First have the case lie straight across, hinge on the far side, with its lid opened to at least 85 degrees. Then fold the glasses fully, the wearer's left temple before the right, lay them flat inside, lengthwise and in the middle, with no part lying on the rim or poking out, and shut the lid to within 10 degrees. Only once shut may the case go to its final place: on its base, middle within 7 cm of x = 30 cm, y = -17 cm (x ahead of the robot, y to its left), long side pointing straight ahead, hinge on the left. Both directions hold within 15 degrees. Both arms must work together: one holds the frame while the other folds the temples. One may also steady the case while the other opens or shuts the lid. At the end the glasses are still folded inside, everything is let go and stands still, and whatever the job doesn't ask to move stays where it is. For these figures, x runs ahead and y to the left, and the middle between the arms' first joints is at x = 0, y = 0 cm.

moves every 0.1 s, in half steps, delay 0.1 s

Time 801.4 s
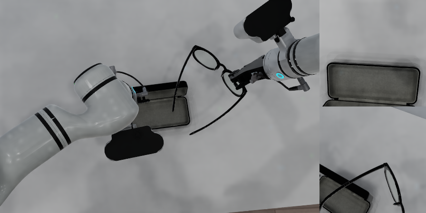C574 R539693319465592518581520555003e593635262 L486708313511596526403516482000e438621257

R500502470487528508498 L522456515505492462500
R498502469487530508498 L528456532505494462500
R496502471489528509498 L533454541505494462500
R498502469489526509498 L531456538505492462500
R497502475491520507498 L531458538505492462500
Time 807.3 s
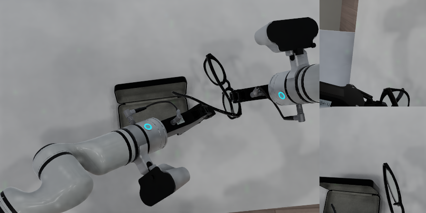C574 R538693310462590519591533525003e593640254 L527688304573555540450583476000e426638235

L514514544
L516508534
L519506523e518486531
L521510521e521488527
L519506513
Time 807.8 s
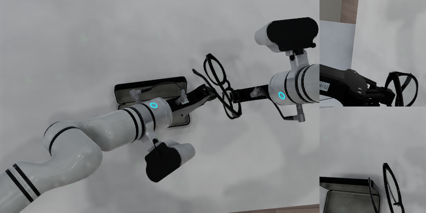C574 R538693310462590519591533525003e593640254 L530692313573556541450583476000e430634243

L513504506
L511506506
L508504503
L504500499
L496496499502498498521
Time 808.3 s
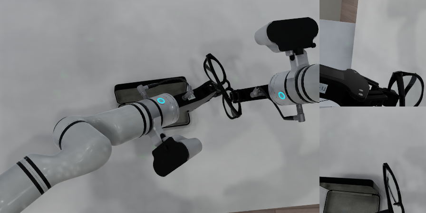C574 R538693310462590519591533525003e593640254 L532693314573556540450583476000e433634244

L492494501503498496521
L488496500504498497516
L486494502504494497500
L486492500504494497500e484502486
L492494499e489498494
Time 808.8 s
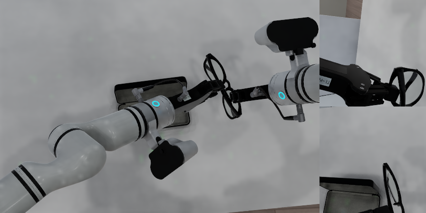C574 R538693310462590519591533525003e593640254 L530691314573551545454586477020e431635242

L494500501
hold
hold
hold
L506506503
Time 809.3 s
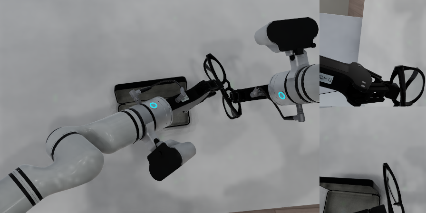C574 R538693310462590519591533525003e593640254 L530691315573551546455586477020e431635242

L513510506
L516508504
L514504502
L512506504
L512506504
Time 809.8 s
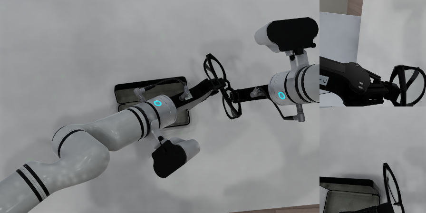C574 R538693310462590519591533525003e593640254 L532693316573551546454586477020e433635243

L512506504
L514506504
L510504501
L508502499500500500480e500488514
L506502501500500500480e498486514
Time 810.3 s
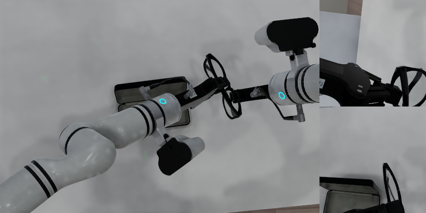C574 R538693310462591519591533525003e593640254 L534694317573551546455586476010e435635244

L499498504502500500490
L500498502502498500495
L500498502500500500495
L500500500500500500495
hold
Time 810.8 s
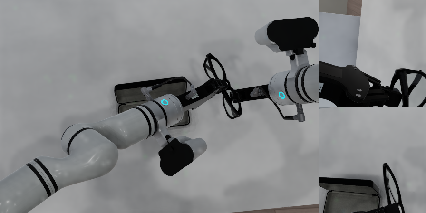C574 R538693310462590519591533525003e593640254 L534694317573551546454586477006e435634246

hold
hold
hold
R502502500500500500514
R504502501500500500511
R510492499500500500508
